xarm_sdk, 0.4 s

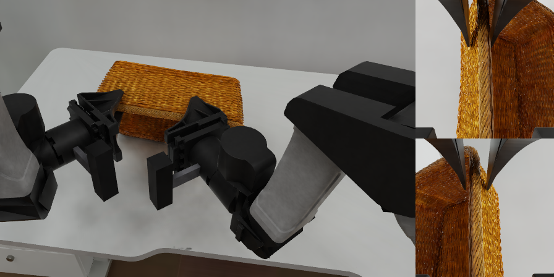R 440 88 169, 78 63 3, -1 -4 100, 27. L 445 228 166, 75 -65 -5, -6 2 -100, 27. Camera -41 38 572, 71 4 -70, 9 -99 4
right.set_servo_cartesian([440.3, 88.2, 169.0, 88.2, -1.2, 129.1])
right.set_gripper_position(309)
left.set_servo_cartesian([444.7, 228.0, 165.7, -93.1, -1.3, -130.9])
left.set_gripper_position(316)

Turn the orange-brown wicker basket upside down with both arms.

right.set_servo_cartesian([439.3, 86.3, 148.9, 92.3, -2.1, 128.4])
right.set_gripper_position(298)
left.set_servo_cartesian([441.1, 225.2, 150.7, -95.7, -4.6, -132.1])
left.set_gripper_position(306)
